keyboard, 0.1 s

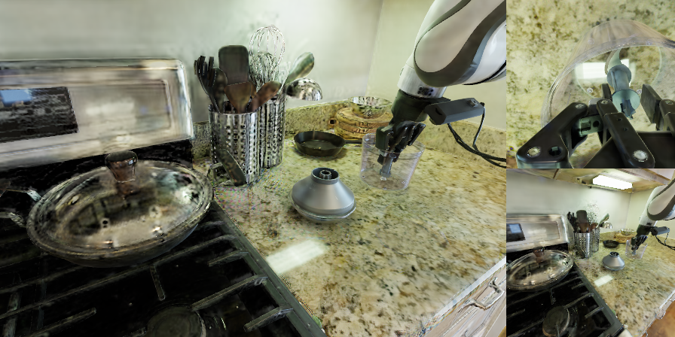R 332 281 608, -8 99 15, -89 0 -46, 35. Camera 345, 0 46 89, 100 -1 0

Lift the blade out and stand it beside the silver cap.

> x35
